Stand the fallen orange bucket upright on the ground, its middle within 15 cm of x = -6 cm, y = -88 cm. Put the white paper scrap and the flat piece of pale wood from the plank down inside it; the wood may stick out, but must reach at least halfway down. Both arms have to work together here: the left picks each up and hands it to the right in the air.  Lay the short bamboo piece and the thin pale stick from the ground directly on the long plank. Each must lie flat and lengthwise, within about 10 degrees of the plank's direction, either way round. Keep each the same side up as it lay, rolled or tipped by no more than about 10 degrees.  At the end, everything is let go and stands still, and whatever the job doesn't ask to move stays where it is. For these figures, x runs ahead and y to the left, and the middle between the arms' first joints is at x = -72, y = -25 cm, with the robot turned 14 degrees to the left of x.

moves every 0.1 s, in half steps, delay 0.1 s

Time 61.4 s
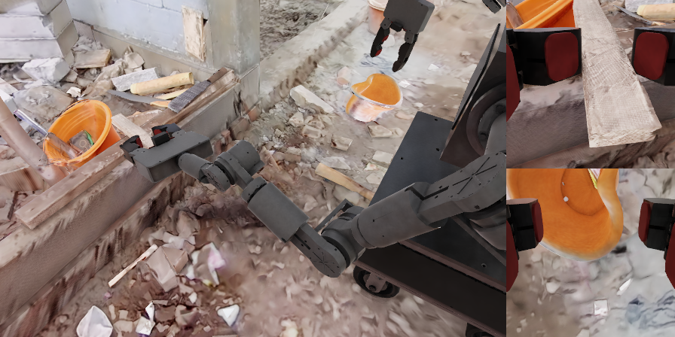C544 R654687620492599510439487579106e708602566 L420671458442537573579505561014e541646340

L550470436480520524494
L549470417466534539494
L541478405460538546494
L539484407458540547494
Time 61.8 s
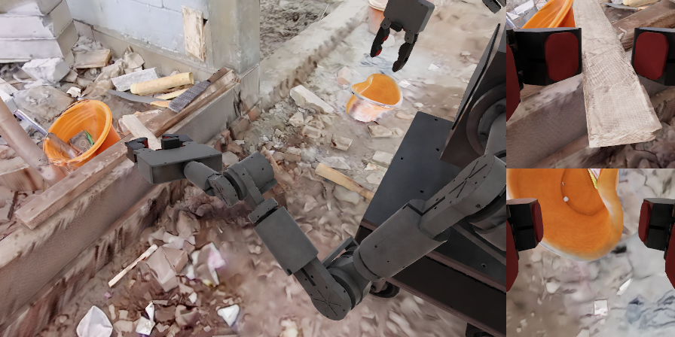C544 R654687620492599510439487579106e708602566 L431663441448538577584538538014e538646316

L532496411456540545494e454424349
L524502411456538545494e461410365
L514512417456536547494
L507524419454536545494
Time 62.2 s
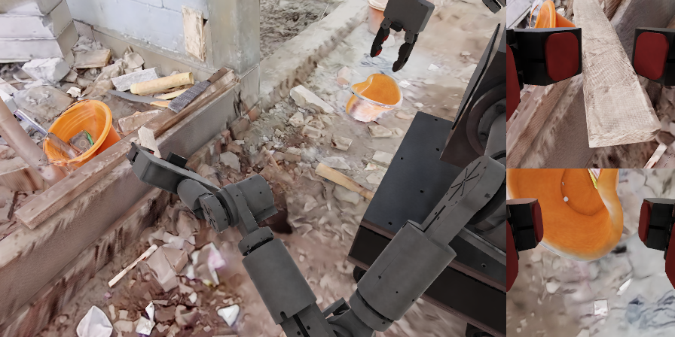C544 R654687620492599510439487579106e708602566 L436663422456547576570572496014e530631289

L500534422453536542494
L495540425453536542494
L489548425453536540494
L487554427452534538494
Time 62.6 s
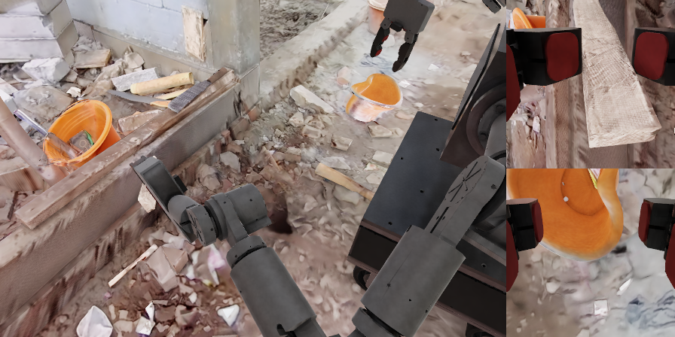C544 R654687620492599510439487579106e708602566 L436672406459560569537580453014e526615277

L484556428452534538494
L482558430452536538494
L478560429450536535494
L476558428450534535494
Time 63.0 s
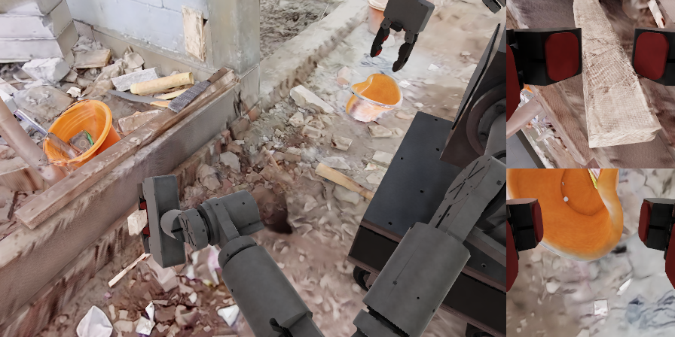C544 R654687620492599510439487579106e708602566 L433685391458571556499561421014e524607275

L476554428450534535494
L475552426448536535494
L477550426449538533494
L477546426449538533494
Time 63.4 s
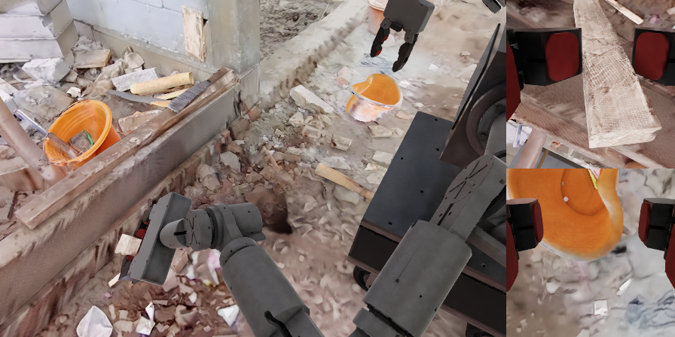C544 R654687620492599510439487579106e708602566 L428697375451577540464524410014e523604275

L478540429452536530494
L479538433454534528494
L485526453469524519494
L491514471481514512494
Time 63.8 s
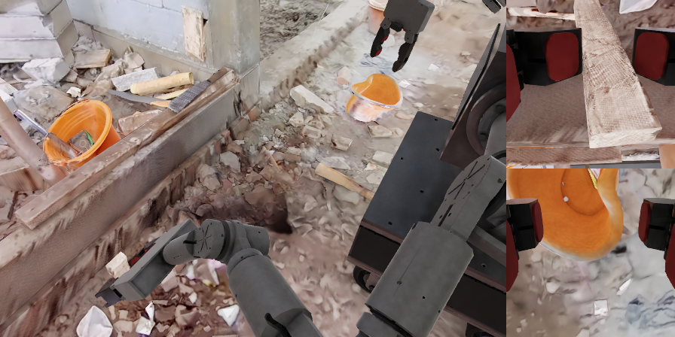C544 R654687620492599510439487579106e708602566 L424705363445578528444490418014e523604274

L497508487492506506494
hold
Le496492501
Le495492503
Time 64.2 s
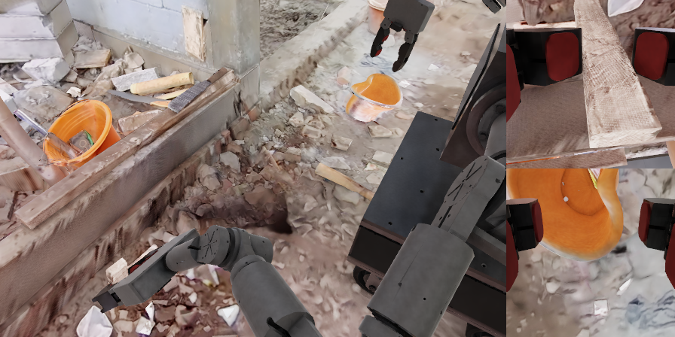C544 R654687620492599510439487579106e708602566 L423706360443577527441483421014e523604274

hold
hold
hold
L486502505
L472506512
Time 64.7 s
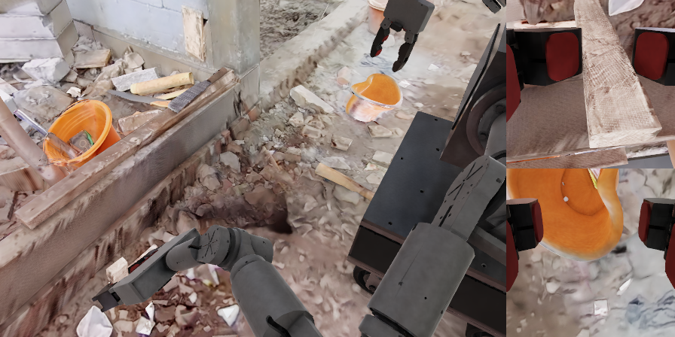C544 R654687620492599510439487579106e708602566 L422707360443577526441483421014e522604276

L447512524500502500494
L424518533500504500494
L413518539500504500494
L407516543500504498494
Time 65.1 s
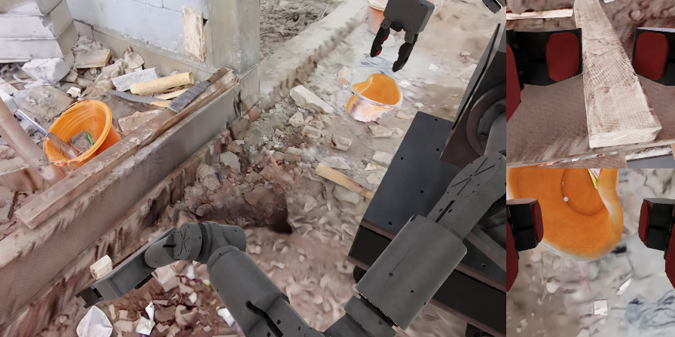C544 R654687620492599510439487579106e708602566 L407711365443578527439482423014e517609286

L432528535
L456540529
L482542516e489504538
L496534507e494498515
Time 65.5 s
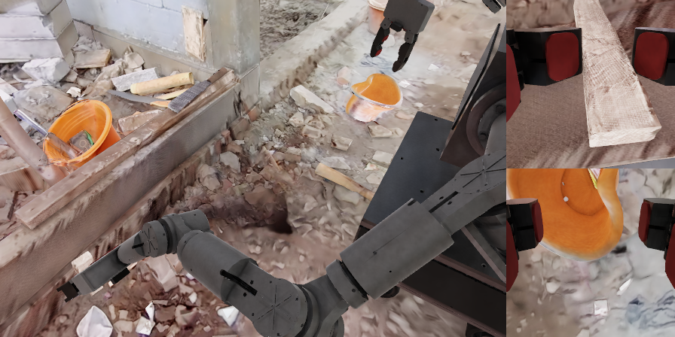C544 R654687620492599510439487579106e708602566 L397719370444578527438482424014e513612300

L498516501
hold
hold
hold
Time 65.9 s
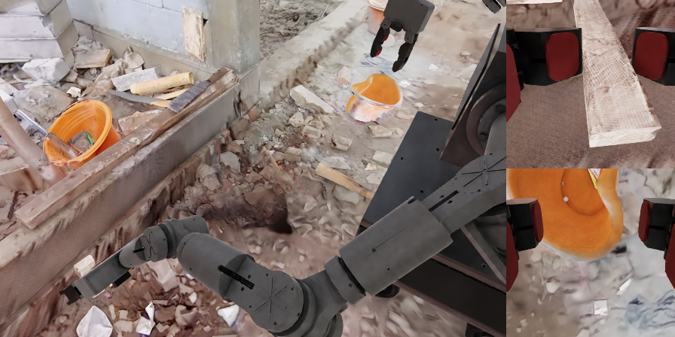C544 R654687620492599510439487579106e708602566 L396721370444578528438483424014e512612302

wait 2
L500502500
L500504500
L500506500
L500506500
L501504502
L500504500
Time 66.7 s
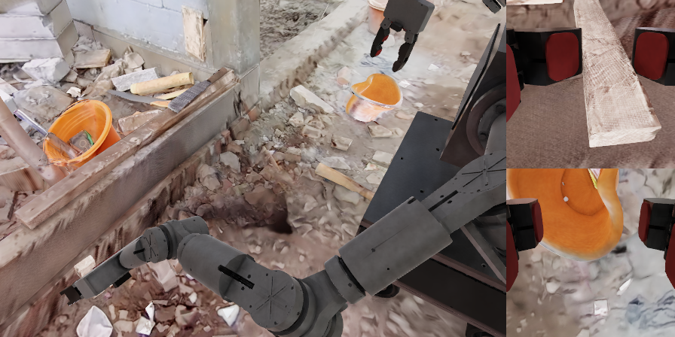C544 R654687620492599510439487579106e708602566 L396722371444578528438483424014e512612302

L500504500
L500504500
L500506500
L500506500
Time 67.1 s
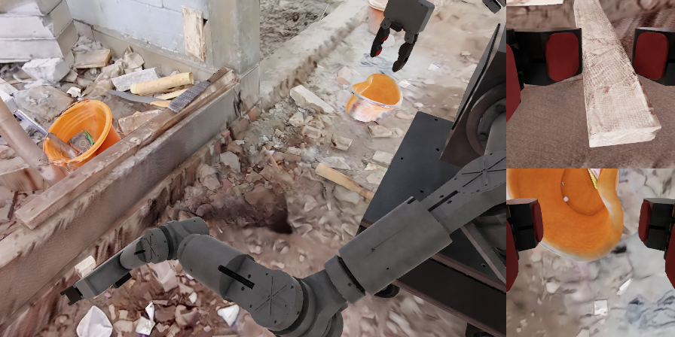C544 R654687620492599510439487579106e708602566 L396723371444578528438483424014e512613303

L500504500
L500500500
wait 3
L502494500
L502488500502502500494
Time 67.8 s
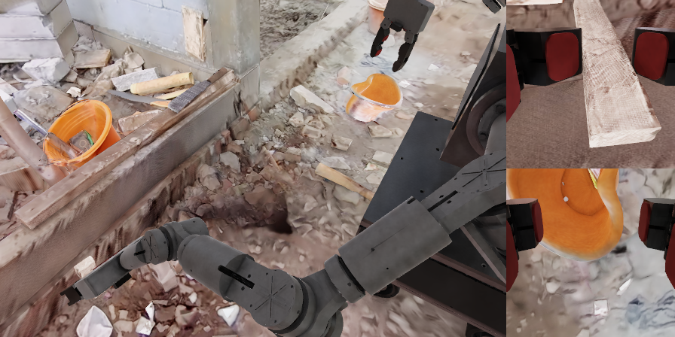C544 R654687620492599510439487579106e708602566 L396722371444578528438483424014e512613303

L509492513
L519498525498502500494
L518500527
L515500522
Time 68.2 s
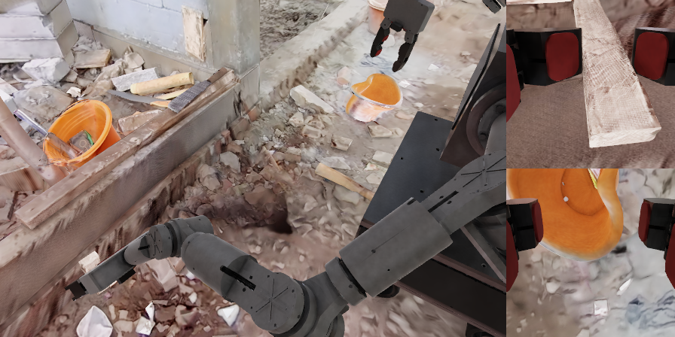C544 R654687620492599510439487579106e708602566 L399721375444578529437483425014e512613302

L515500522499500498494
L515500522
L515496524
L515498522499500498494
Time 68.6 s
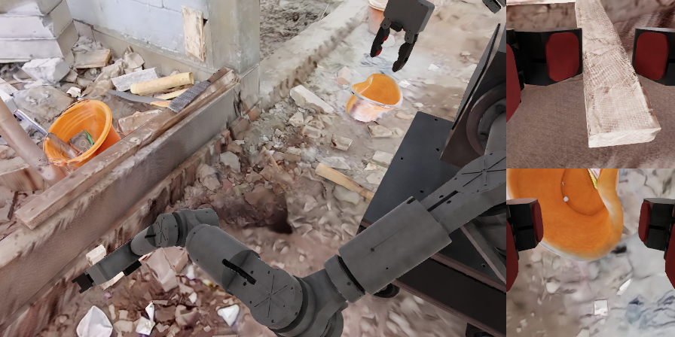C544 R654687620492599510439487579106e708602566 L402721380445579528436483425014e512613304

L515500522
L515498524
L515500524499500498495
L515500522
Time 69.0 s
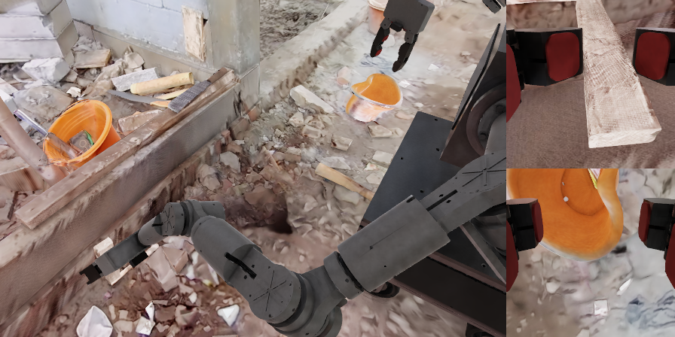C544 R654687620492599510439487579106e708602566 L405721384446580527436482425013e512614306

L515498524e505518514
L515500522499500498496e506520516
L517502523
L517500525
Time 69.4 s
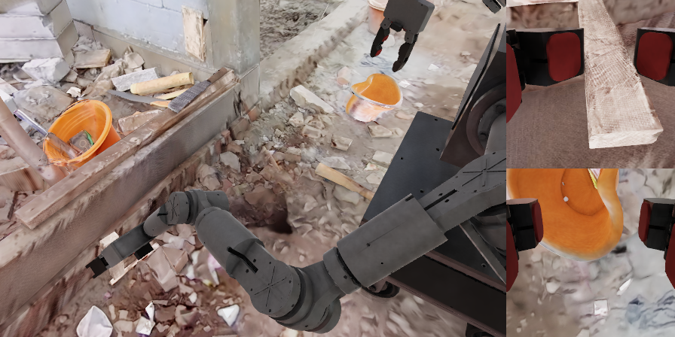C544 R654687620492599510439487579106e708602566 L409721389447581526435482426012e513616309

L515500522
L515500522499500498496
L515500522
L517500525
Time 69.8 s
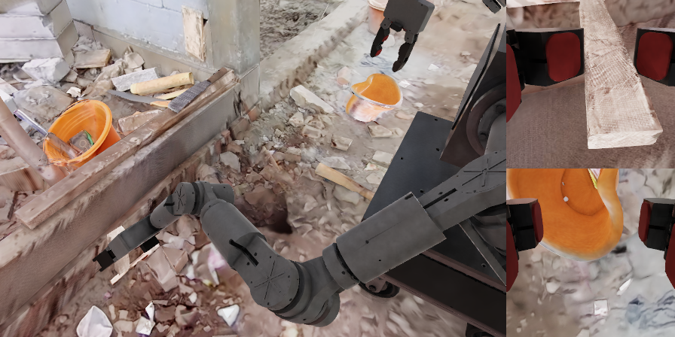C544 R654687620492599510439487579106e708602566 L412721393448582526435482426012e513617312

L517500525499500498497
L517498525e504512526
L511500515e504514515
L503502503
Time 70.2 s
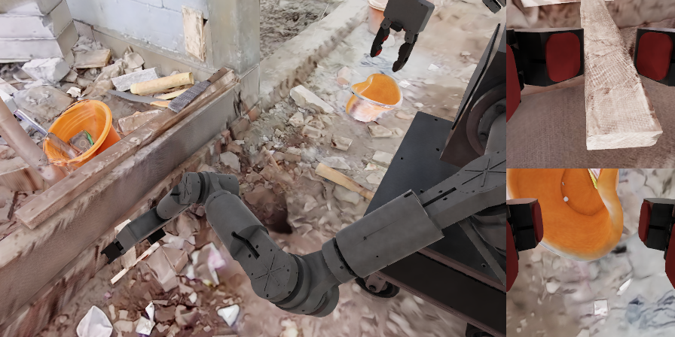C544 R654687620492599510439487579106e708602566 L416721399449582526434483426011e513619315

hold
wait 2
L500490500
L500478500
L481480475498500501497
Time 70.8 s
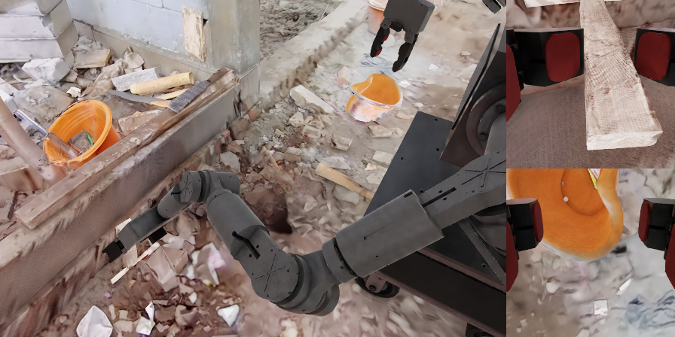C544 R654687620492599510439487579106e708602566 L416719398450583525435483426011e513618314

L463488450497500503497
L450496433499498506497
L446500425496498507497
L451502431497500505497
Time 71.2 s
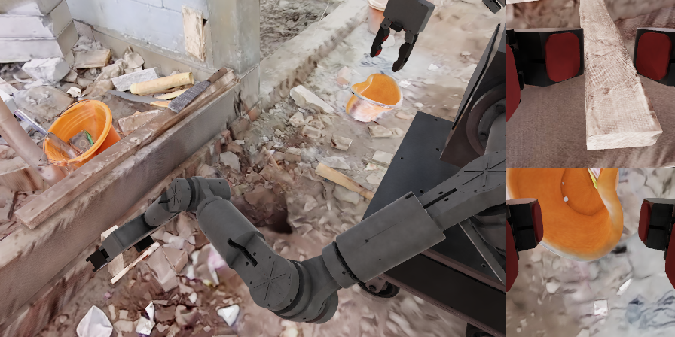C544 R654687620492599510439487579106e708602566 L406717385446581523436478426011e512616310

L453502437499500506497
L470508462
L489516485e496488501
L497510497e493488502
